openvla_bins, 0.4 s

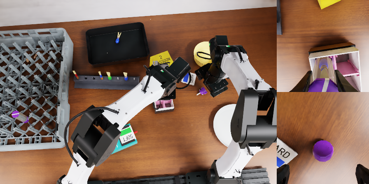R 273 -23 917, 1 36 93, 51 80 -31, 76. L 80 3 883, 2 11 99, 100 -1 -2, 26. Camera 915, -1 -36 -93

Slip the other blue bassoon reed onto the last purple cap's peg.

128 128 128 128 128 128 208 129 130 130 128 128 131 0
